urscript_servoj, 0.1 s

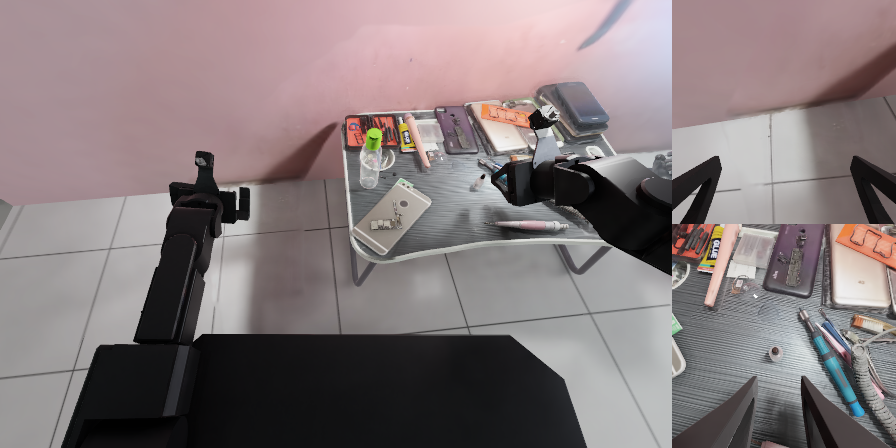R joints -29 55 54 -108 -59 -30 40, 562 -275 74, 65 16 -75, 25 -97 0, 33. L joints 5 -10 0 85 0 1 -35, 602 285 -20, 82 12 -56, 3 -98 -17, 99. Torso joints 340. Base. Camera 218 25 503, 50 1 -87, 0 -100 -1
servoj([-0.5088, 0.9607, 0.9511, -1.8787, -1.0334, -0.5199, 0.6902]) # right
rq_move(171) # right
servoj([0.0932, -0.1698, -0.0031, 1.4896, -0.0032, 0.0149, -0.6185]) # left
rq_move(1) # left
set_torso([0.340])
set_base([0.000, 0.000, 0.0000])

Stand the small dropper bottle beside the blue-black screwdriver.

servoj([-0.5088, 0.9929, 0.9370, -1.9398, -1.0427, -0.5397, 0.7121]) # right
rq_move(169) # right
rq_move(2) # left
set_base([0.000, 0.000, -0.0001])
